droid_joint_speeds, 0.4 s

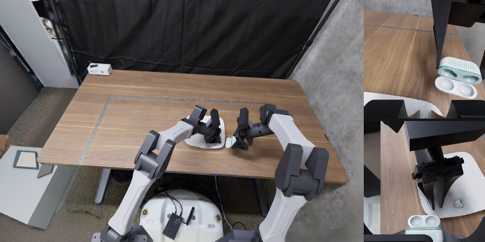R joints -7 117 95 -62 -47 -80, 411 -205 101, 16 72 -68, 97 -24 -3, 58. L joints -30 145 113 -11 52 30, 456 -148 38, 0 -91 -41, -100 -4 9, 18. Camera -54 44 826, 62 0 -78, 4 -100 3

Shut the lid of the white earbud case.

[0.00, 0.00, 0.00, 0.00, 0.00, 0.00, 0.35, 0.01, 0.04, 0.04, -0.19, 0.24, 0.27, 0.77]
